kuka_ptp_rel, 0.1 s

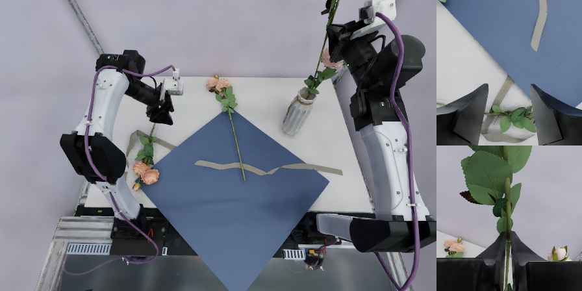R joints 0 74 87 2 -17 -8, 414 -254 508, 92 30 23, 26 -94 21, 6. L joints -4 106 112 -90 45 80, 341 194 235, 3 -71 -70, -100 -7 2, 51. Camera -114 15 842, 49 2 -87, 3 -100 -1

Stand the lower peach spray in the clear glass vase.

R: PTP_REL {A1 -0.02, A2 0.06, A3 0.04, A4 0.09, A5 -0.07, A6 0.01}
R: GRIP(0.0)
L: GRIP(50.1)
